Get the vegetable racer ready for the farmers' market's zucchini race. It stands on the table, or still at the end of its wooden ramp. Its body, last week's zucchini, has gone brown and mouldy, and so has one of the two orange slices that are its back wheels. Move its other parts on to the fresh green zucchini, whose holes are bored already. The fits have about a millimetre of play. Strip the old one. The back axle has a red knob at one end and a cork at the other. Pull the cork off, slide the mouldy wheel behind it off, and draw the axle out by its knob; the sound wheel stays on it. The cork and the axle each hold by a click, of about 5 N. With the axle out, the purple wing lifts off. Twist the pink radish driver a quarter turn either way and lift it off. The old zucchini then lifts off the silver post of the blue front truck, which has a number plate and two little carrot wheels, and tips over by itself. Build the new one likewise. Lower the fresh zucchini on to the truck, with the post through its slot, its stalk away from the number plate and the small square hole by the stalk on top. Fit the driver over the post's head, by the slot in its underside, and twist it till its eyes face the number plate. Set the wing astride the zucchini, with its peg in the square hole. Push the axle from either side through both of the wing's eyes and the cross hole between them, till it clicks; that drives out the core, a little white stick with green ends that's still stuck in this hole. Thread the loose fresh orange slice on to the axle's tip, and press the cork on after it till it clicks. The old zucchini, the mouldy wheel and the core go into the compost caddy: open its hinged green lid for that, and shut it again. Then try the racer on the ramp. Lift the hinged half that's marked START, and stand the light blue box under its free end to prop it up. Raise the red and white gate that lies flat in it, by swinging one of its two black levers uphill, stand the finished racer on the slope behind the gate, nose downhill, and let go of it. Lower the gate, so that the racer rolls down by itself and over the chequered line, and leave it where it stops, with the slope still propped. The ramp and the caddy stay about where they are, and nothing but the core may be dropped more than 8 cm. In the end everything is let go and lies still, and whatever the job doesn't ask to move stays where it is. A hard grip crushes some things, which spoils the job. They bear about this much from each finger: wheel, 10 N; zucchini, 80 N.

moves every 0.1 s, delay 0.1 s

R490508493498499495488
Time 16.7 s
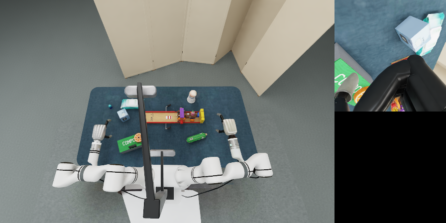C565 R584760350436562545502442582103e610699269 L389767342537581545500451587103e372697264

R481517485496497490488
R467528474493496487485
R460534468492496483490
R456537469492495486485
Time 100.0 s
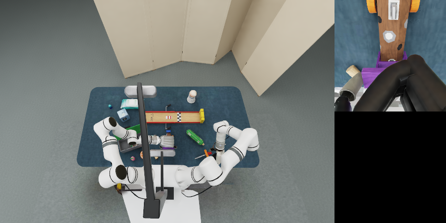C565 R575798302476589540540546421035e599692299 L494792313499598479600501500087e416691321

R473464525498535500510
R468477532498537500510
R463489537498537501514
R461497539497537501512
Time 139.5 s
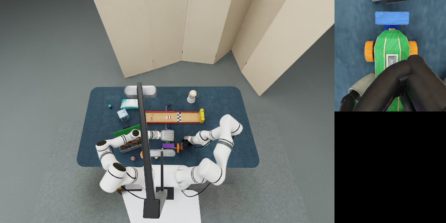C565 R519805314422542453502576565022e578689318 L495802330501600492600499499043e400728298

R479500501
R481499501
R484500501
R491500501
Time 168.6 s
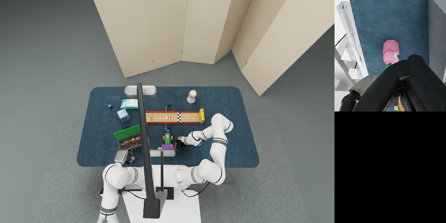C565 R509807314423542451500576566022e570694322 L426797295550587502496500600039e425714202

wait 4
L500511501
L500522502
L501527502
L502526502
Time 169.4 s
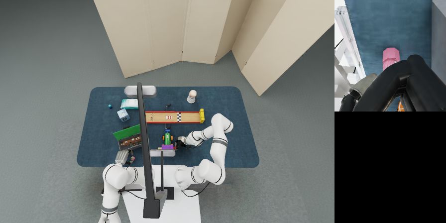C565 R509807314423542451500576565022e570694322 L425804295549587501496500600039e426718204

L501522501
L501517502
L501508502500500499467
L501502501500500499467
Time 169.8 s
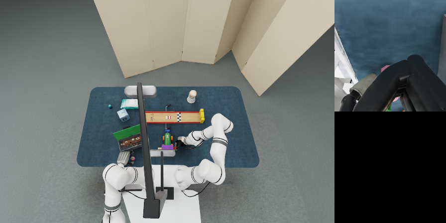C565 R509807314423542451500576565022e570694322 L425812296550587501496500600033e427724207

L500500500500501500488
L500500500500500500488
L500500500500500500488
hold
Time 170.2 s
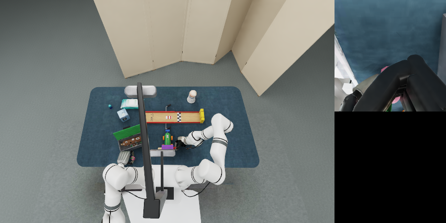C565 R509807314423542451500576565022e570694322 L426812296550587501497500600026e426724207

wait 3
L500485500
L500470500
L519462505500515500490
L538461509499529500490
L549462518500536501490
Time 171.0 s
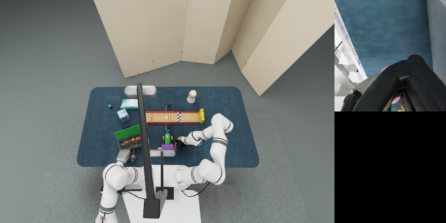C565 R509807314423542451500576565022e570694322 L431800298551586495509500600026e416717207

L550467522500536501490
L551472527500537502490
L552475530501537502490
L554478533502537501490
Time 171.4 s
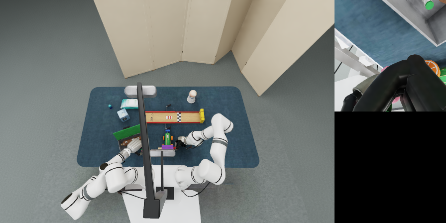C565 R509807314423542451500576565022e570694322 L452786307542585470557501582026e382709236

L556481535501537501490
L556488536501537501490
L556492537501537500490
L553500533500533499490
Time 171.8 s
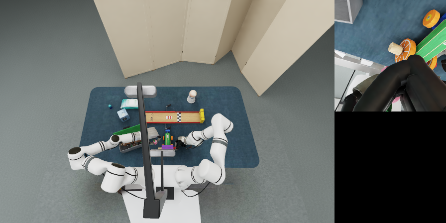C565 R509807314423542451500576565022e570694322 L474781323521586454590502544026e380705286

L549507529500529499490e565527561
L538515521499523499490e563529542
L529519516499518499490
L518519507498511499490
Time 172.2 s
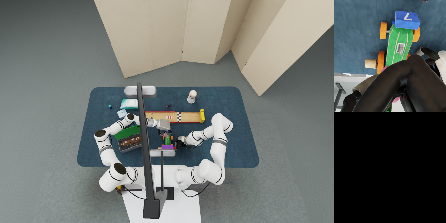C565 R509807314423542451500576565022e570694322 L490786336503587450600502509026e404714310

L513517502498505499490
L506510499
L503501499
L501498499
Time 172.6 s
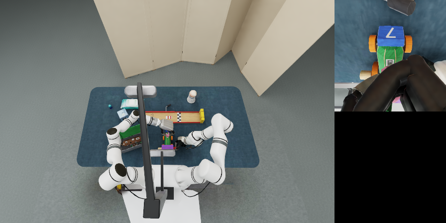C565 R509807314423542451500576565022e570694322 L494792338500586448600501502026e416719314

hold
hold
hold
hold
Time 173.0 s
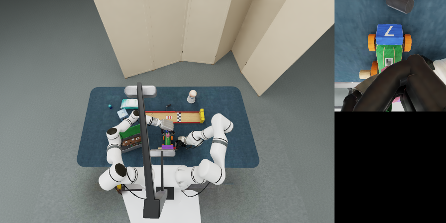C565 R509807314423542451500576565022e570694322 L494791337500586448600501501027e416719314

L499500500
L497501500501500499490
L498506500
L499509499
L501511498
L500511499
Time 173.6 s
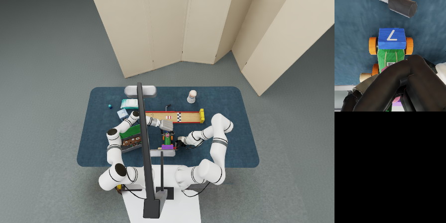C565 R509807314423542451500576565022e570694322 L493794337501586449600500501027e416720313

L500507500
L501502500
hold
hold
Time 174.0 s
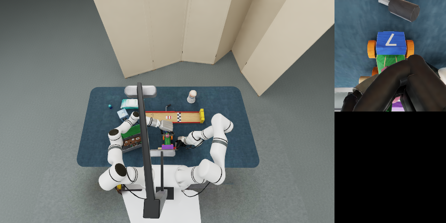C565 R509807314423542451500576566022e570694322 L493796337501586449600500502026e417722313

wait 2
L500500499500494500490
L500500499500487500490
L498501501500484500490
L498502502501483500490
L498501501501483500490
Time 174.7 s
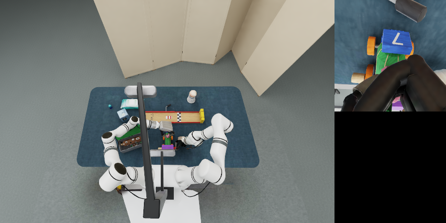C565 R509807314423542451500576565022e570694322 L494796337510586450598500519026e408722308

L497501501500482500490
L498501501500482501490
L498501502501483501490
L498501501501483500490
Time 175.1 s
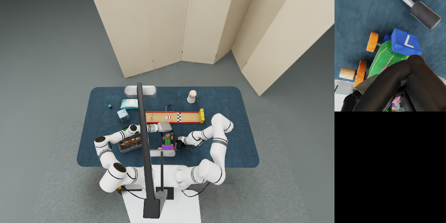C565 R509807314423542451500576565022e570694322 L494796337522586453590500543026e399722302

L498501501500483500490
L498501501500484501490
L498501501500484501490
L498501501500487500490
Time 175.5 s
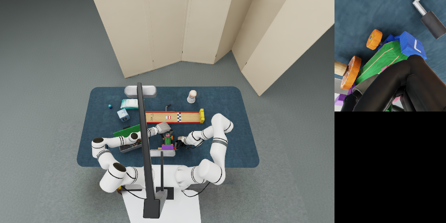C565 R509807314423542451500576566022e570694322 L494796337532586460578500563026e396721300

L499501500500489500490
L499500499500494500490
hold
L499501500500500500524
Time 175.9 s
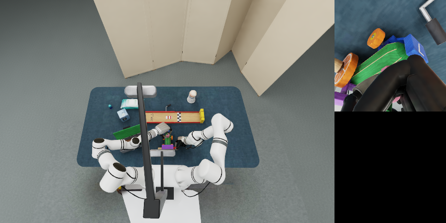C565 R509807314423542451500576566022e570694322 L494796337537586465570500572026e396721300

L500500500500500500524
L500500499500500500513
L500500499500500500505
L500500499
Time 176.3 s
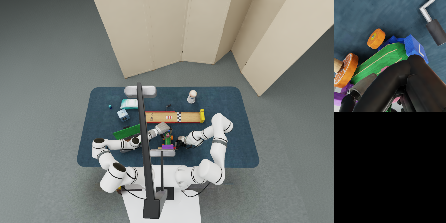C565 R509807314423542451500576566022e570694322 L493796337537586465570500572039e396721299

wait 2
L500500500500509500500
L499500500500519500500
L498500503500523501500
L500499501500525500500
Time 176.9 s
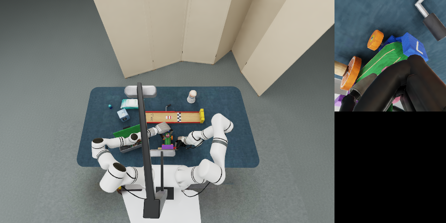C565 R509807314423542451500576566022e570694322 L493796337530586459581500559039e396721300

L502498499500526499500
L502498497499526499500
L503497497499524499500
L504496497499523499500
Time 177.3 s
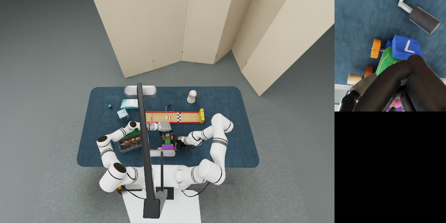C565 R509807314423542451500576566022e570694322 L492797338513587452597501526039e404723305

L505497497499519499500
L505497497498514499500
L504497497499508500500
L503497498
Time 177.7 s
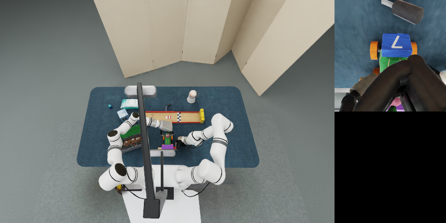C565 R509807314423542451500576566022e570694322 L493796338501586449600500503039e417723312

L501499500500500500468
L500500500500500500468
L500500500500500500488
L500500501500500500488
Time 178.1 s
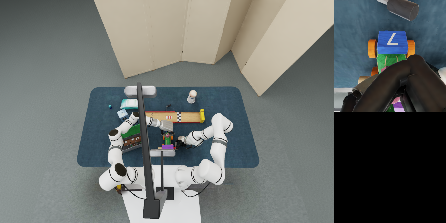C565 R509807314423542451500576566022e570694322 L493796337500586449600500501027e418722313

L500500501500500500488
hold
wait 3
L500500500500493500490
L500500500500486500490
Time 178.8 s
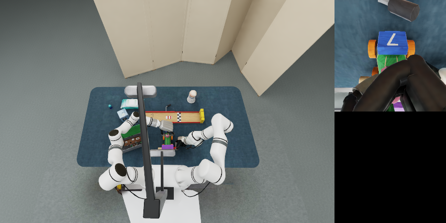C565 R509807314423542451500576566022e570694322 L494796337501586449600500503027e417723312

L497501502501483500490
L497501502501482500490
L497501502500482500490
L497501502500482500490
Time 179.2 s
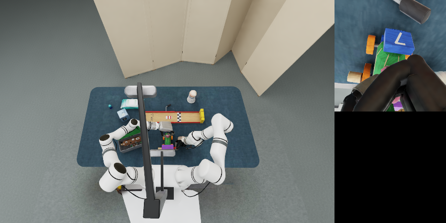C565 R509807314423542451500576565022e570694322 L494796337514586450597500526027e404723305

L497501501501482501490
L498501501501483501490
L498501501501483500490
L498501501500482500490
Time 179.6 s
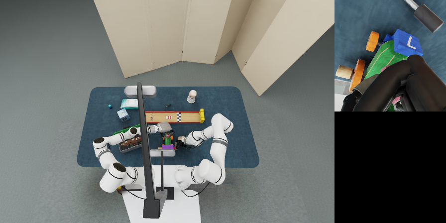C565 R509807314423542451500576565022e570694322 L494796337525586456587500549027e397722301

L498501501500482500490
L498501500500484501490
L498501500500487501490
L498500501500489500490
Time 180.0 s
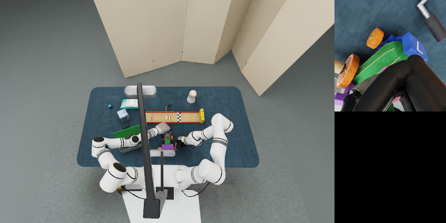C565 R509807314423542451500576565022e570694322 L494796337535586463573500568027e396720301

L499500500500494500490
hold
hold
hold
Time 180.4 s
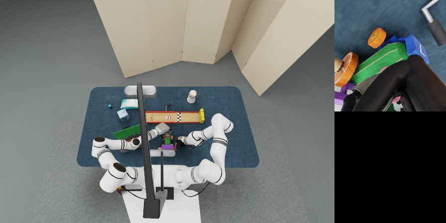C565 R509807314423542451500576565022e570694322 L493796337538586465568500573027e397720301

hold
R500500500500500500525 L500500500500500500524
R500500500500500500525 L500500500500500500524
R500500500500500500514 L500500500500500500513
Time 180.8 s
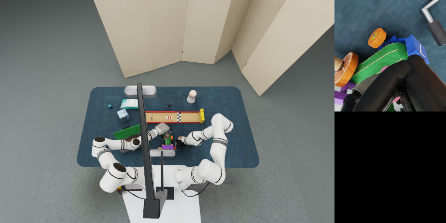C565 R509807314423542451500576565029e570694322 L493796337538586466568500574033e397720301

R500500500500500500505 L500500500500500500505
hold
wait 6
R509495506 L495488505
R518491511 L490476509
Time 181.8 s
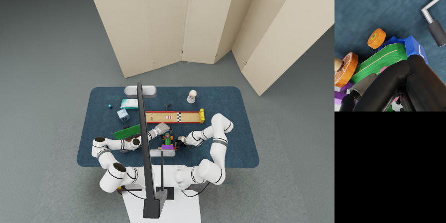C565 R509806314423541451499576565035e570693322 L493795337538586465568500573039e396718301

R522490514 L477464518
R520491513 L468459522501501501500
R513495509 L458460526502502502518
R505499505 L455462524502503502518
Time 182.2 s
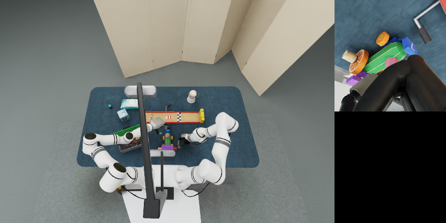C565 R516802318423541451499576565035e573686320 L483781344537586466569500573043e389704301

L449467524503503503525
L447470525503503503520
L449476523502502503525
L452480521502502502518
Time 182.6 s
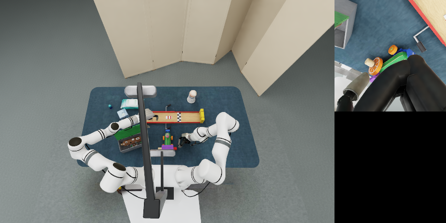C565 R516802319423541451499576565035e574686320 L463767354532589467572500570073e381694293

L458488517501503502509e494509487
L463495514501502501500
L474506509
L482512506500501500500
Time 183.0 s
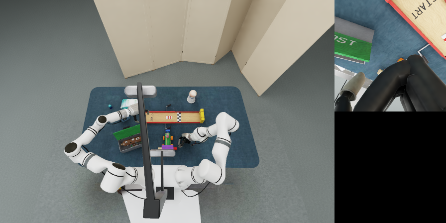C565 R516802319423542451499576565035e574686320 L446763362529591469574500567083e378696288

L493508502
L499502501
hold
hold
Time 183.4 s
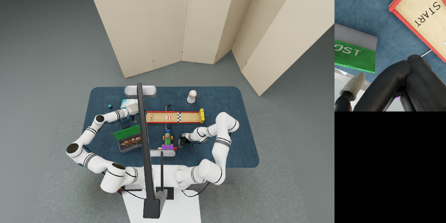C565 R516802319423542451499576565035e574686320 L443766363528591469575500567083e379700288

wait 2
L499512500
L499524500
L500528498
L500525498
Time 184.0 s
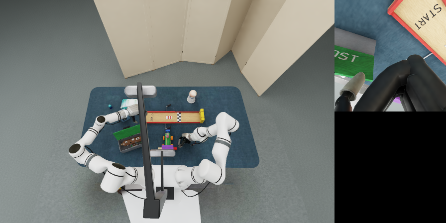C565 R516802319423542451499576565035e574686320 L443771363528591469575499567083e379703288

L503511489
L506499479
L508496473
L507499471
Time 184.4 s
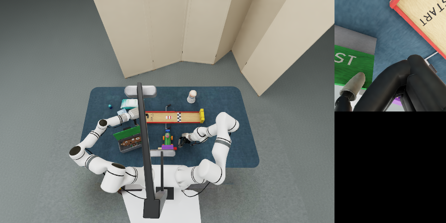C565 R516802319423542451499576565035e574686320 L446774358529591469575499567083e379706284

L507505470
L507508472
L507513473
L507516474
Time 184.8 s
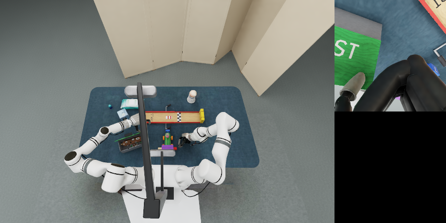C565 R516802319423542451499576565035e573686320 L450776346529591469575499567083e376705277

L506521477
L506524480
L505526484
L504526487
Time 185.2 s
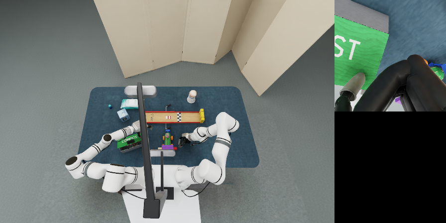C565 R516802319423542451499576565035e573686320 L452784338528591469575500566083e376710271

L502523492
L501519495
L500510497
L500503498
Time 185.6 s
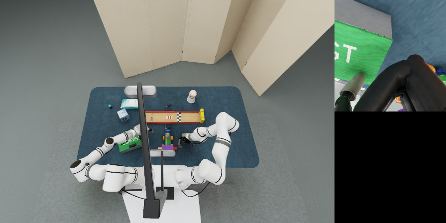C565 R516802319423542451499576565035e573686320 L453793335528591469575499567083e378717268

hold
hold
R495497511506499499500 L500486499
R489494523512499497500 L500470499
R481487537519498496496 L487461511502491502500
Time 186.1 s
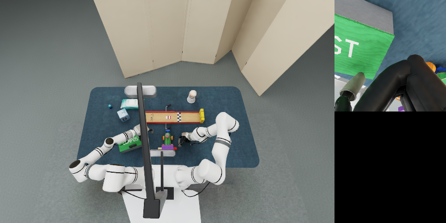C565 R516802322424546453501572569035e573686321 L454789334529590468574500567083e377714268

R477482546523498496500 L473459520503481504500
R474480551525498496500 L457473532505471505505
R474481552524497496500 L448488539506465505505
R471486552524497496493 L444498541506463505506
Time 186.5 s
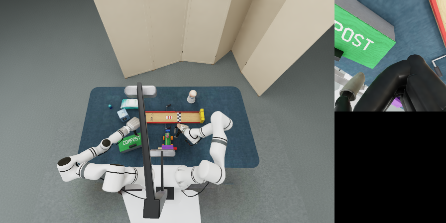C565 R507795341429563469502546589035e565689323 L442776344533593483550498586084e373698270

R471491555525498495493 L445501541506464505505
R470502547522498496495 L447505541505465504506
R470509541519498497500 L449509541505465503505e513526532
R475518529514499497500 L452513539505467503505e518531534
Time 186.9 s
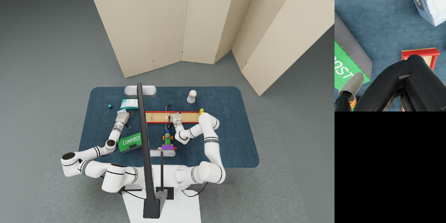C565 R495793362434574490501515599028e552697325 L419776362529595507501492600088e375701277

R479522522511499498500 L457515537505470504505
R484522512506499499500 L466517532504475503500
R487520507504499499500 L473518528503480502500
R492511502 L484518521502486501500
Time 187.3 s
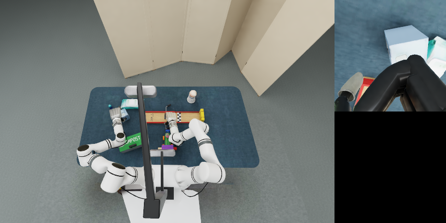C565 R488802371436577500501501600028e542709323 L401783376518596524462485591090e384714289

R497503499 L491517516502490500500
L498510509501496500500
L500502503
hold
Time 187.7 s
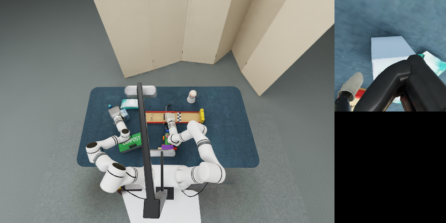C565 R486804371436577500500501600028e539712321 L397789382514595527451483586090e390721293

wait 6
R494506500 L501508502
R489513501 L502516505
R485517498 L505520504
R485516498 L506519505
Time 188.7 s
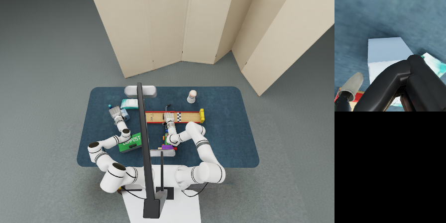C565 R484806372436577501500499600028e537715320 L397792383514595528451482585090e392723294

R488514498 L504516504
R491511498 L504513503
R495507498499501500476 L502507501500500500460
R498503499499501500476 L502503500500500500460
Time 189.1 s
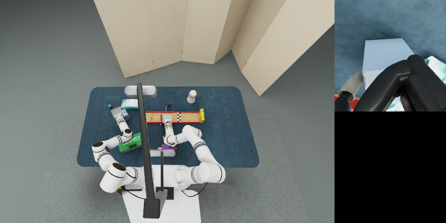C565 R480811371436577500500500600017e533719317 L398798385514595528451482585081e396726295

L501501500500500500482
L501500500500500500490
L501500499500500500490
L501500499500500499490
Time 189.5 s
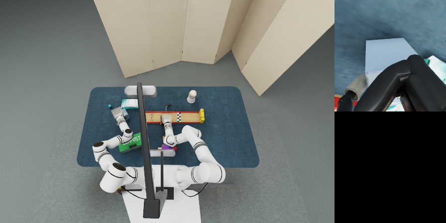C565 R479811371436577501501500600007e532719317 L398798385514595528451482586066e396726295

hold
hold
hold
hold
R501495499500500506497 L499486500
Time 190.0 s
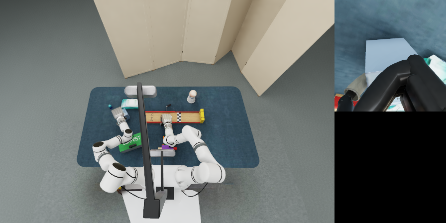C565 R479811372436577501501500600007e533719317 L399798385514595528451482586066e396726295

R502489499500500511497 L499473500
R503486499500499512497 L518467500501510501490
R504486500500499512497 L538470498500521501490
R504486500501499512497 L552490497500527500490
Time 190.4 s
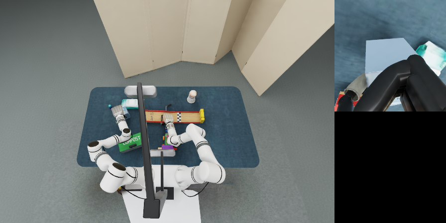C565 R480807371425566501502501600008e540719319 L405788384517595526460483590066e391721295

R505486500501499512497 L553507497500527500490
R506486500501499512497 L550518495499522500490
R506487500501499512497 L544519498500517501490
R507487500501499512497 L535518499500510501490
